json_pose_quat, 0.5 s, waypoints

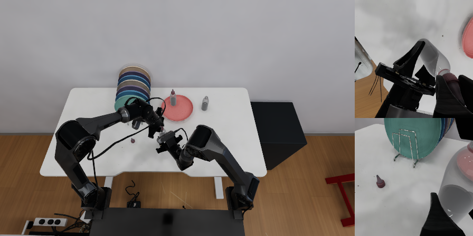R 295 33 102, 76 49 -42, 55 -84 0, 38. L 295 40 199, 15 -24 -96, 94 -27 21, 21. Camera -152 -47 1011, 53 1 -85, 0 -100 -1
{"right": {"position": [0.295, 0.033, 0.102], "rotation": [0.152, -0.806, -0.240, -0.519], "gripper": 0.038}, "left": {"position": [0.295, 0.040, 0.199], "rotation": [0.142, 0.797, 0.587, -0.013], "gripper": 0.021}}

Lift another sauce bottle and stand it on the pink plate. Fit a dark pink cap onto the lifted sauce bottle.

{"right": {"position": [0.296, 0.033, 0.103], "rotation": [0.155, -0.805, -0.241, -0.520], "gripper": 0.000}, "left": {"position": [0.297, 0.034, 0.191], "rotation": [0.096, 0.803, 0.588, -0.011], "gripper": 0.000}}
